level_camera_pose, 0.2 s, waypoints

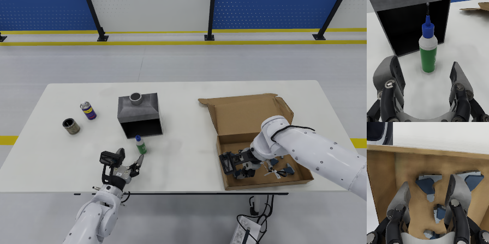R 188 731 295, -33 94 -6, -19 0 98, 56. L -205 688 348, 27 12 95, 96 1 -28, 73. Camera 774, -2 81 58, 100 2 0
R547683324467594494481500598056 L449672337527512595596501472073

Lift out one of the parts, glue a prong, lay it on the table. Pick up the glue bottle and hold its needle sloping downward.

R547685324467594494481500598056 L450672340527512595596501472072
